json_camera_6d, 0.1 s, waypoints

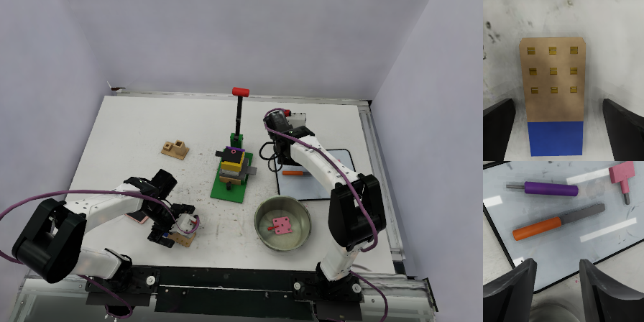R 185 -1 960, 39 0 92, 92 8 -39, 39. L -211 229 940, 44 65 61, -43 75 -49, 83. Camera 935, 1 -54 -84
{"right": {"position": [0.185, -0.001, 0.960], "rotation": [0.071, -0.997, -0.032, 0.918, 0.078, -0.388], "gripper": 0.039}, "left": {"position": [-0.211, 0.229, 0.940], "rotation": [0.786, 0.046, -0.617, -0.432, 0.755, -0.494], "gripper": 0.083}}

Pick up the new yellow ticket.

{"right": {"position": [0.120, 0.021, 0.951], "rotation": [0.108, -0.974, -0.200, 0.948, 0.162, -0.275], "gripper": 0.040}, "left": {"position": [-0.211, 0.231, 0.944], "rotation": [0.793, 0.048, -0.607, -0.430, 0.750, -0.503], "gripper": 0.084}}
